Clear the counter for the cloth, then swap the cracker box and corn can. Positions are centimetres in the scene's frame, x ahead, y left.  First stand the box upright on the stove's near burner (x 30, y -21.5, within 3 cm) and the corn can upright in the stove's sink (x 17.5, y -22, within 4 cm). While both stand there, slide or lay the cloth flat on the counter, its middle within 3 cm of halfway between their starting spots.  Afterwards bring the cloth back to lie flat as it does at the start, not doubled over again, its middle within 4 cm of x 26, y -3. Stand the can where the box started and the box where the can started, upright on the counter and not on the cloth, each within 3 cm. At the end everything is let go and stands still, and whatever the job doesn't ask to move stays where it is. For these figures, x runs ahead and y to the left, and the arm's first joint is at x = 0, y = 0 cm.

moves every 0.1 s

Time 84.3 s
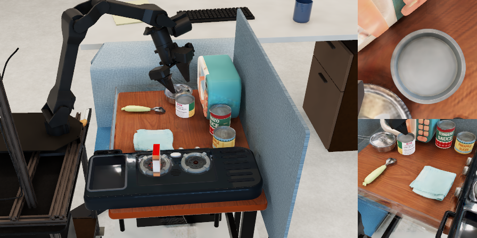C536 R500682547536590477447499415085

hold
hold
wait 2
R503508499
R505516498
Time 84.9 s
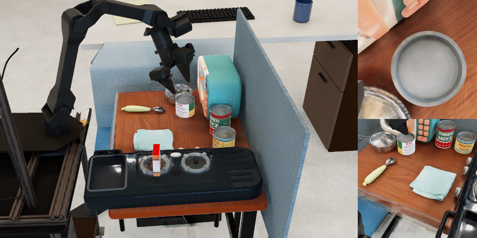C536 R501683547536590477447500415085

R507525496
R508529495
R507526495
R505521497
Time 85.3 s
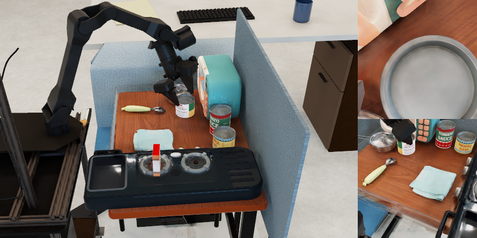C536 R504693545536590477446499416085

R503515498
R502513498
R501508498500500501465
R500504499500500501465
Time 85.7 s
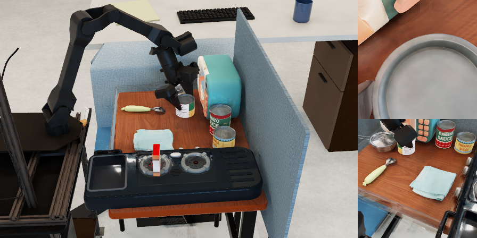C536 R504698544536590477447499415066

R500500500500500500479
R500500500500500500490
R500501500500500500491
R501500499500500500491
R500500500
R500488500501500501490
R500478501502500503490
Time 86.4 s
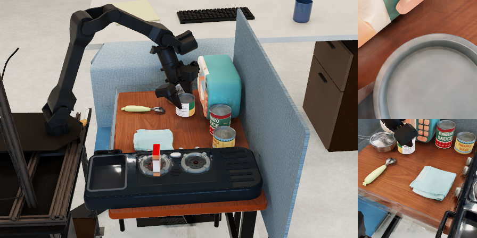C536 R505695544535591478447499415060

R495462492502499502490
R489453483500497501490
R480458467499497498490
R472467453498497496490
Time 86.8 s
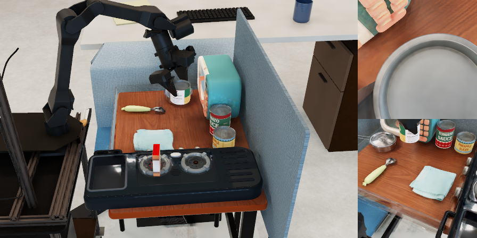C536 R499679535535591479449499414060

R467481445499498498490
R466487445
R464494444500498500490
R464496444
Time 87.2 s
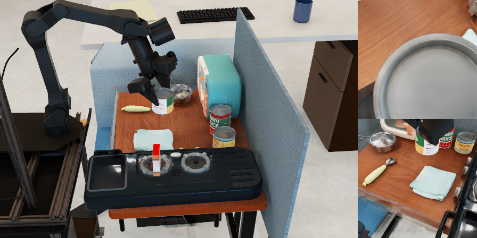C536 R485674512537591479451500413060

R464499443
R464500443500498500490
R464502443
R465502443
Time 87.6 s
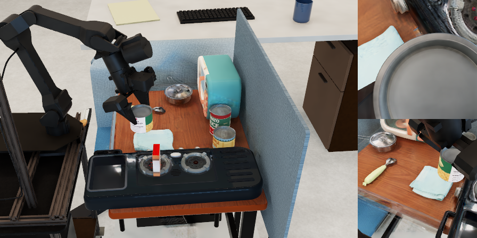C536 R471674489537591481453500412060

R465505444500498500490
R465507444500497500490
R468511450500497499490
R471513454500497499490
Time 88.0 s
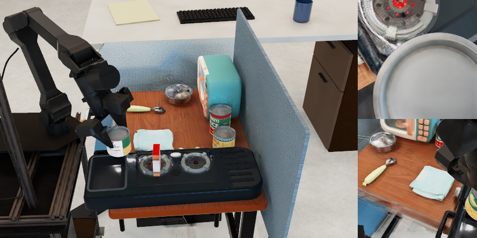C536 R457677468538591482456501410060

R479515468
R486515478
R495509491
R498503497
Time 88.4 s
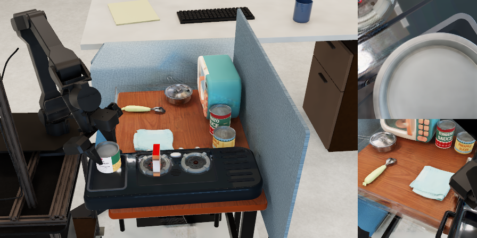C536 R453681460539591483457502410060

hold
hold
hold
R499507499
R498515498
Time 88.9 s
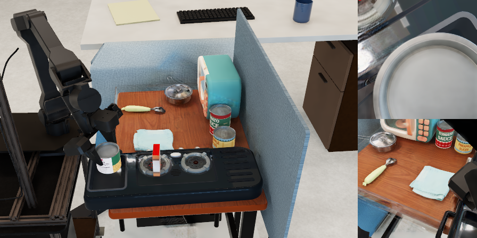C536 R452683460539591483457502410060

R499523499
R500526500
R500521500
R499515500
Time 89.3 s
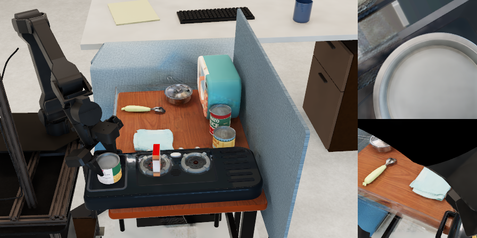C536 R452692460539591483456502410060

R500510500
R500509500
R500505500500499500520
R500502500500499500520
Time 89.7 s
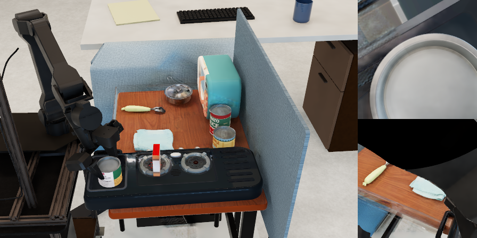C536 R452694460539591483457502410073

R500500500500499500514
hold
hold
hold
